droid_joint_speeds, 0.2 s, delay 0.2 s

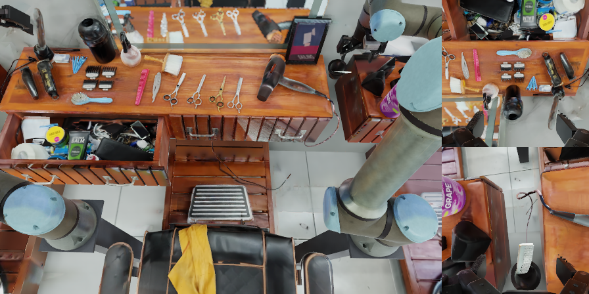R joints 81 -75 101 -118 -99 -2, 575 -463 150, 0 -14 -99, 11 98 -14, 87. L joints 72 -126 112 -104 -82 -15, 382 521 423, 48 -1 -88, 1 100 0, 88. Camera -162 24 925, 44 -1 -90, 2 -100 2

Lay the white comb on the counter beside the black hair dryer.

[-0.01, -0.02, 0.01, 0.01, 0.01, -0.01, 0.00, 0.00, 0.00, 0.00, 0.00, 0.00, 0.00, 0.00]
